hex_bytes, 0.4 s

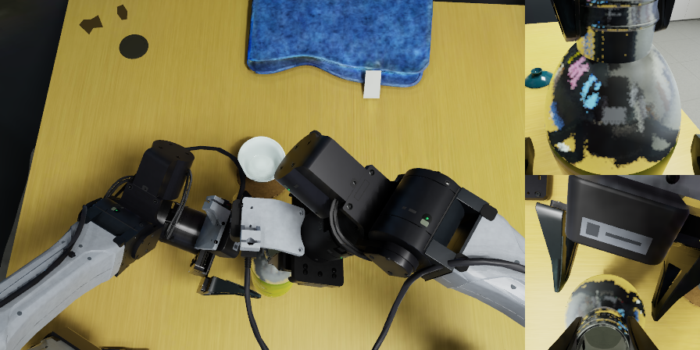R 27 604 126, -49 87 1, 3 1 100, 26. L 9 680 132, 92 25 -31, -31 -2 -95, 97. Camera 845, 1 94 35, 100 -1 0

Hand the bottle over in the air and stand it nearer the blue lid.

5ED80B6EE74380993BDA28D874A60188A81E86D000
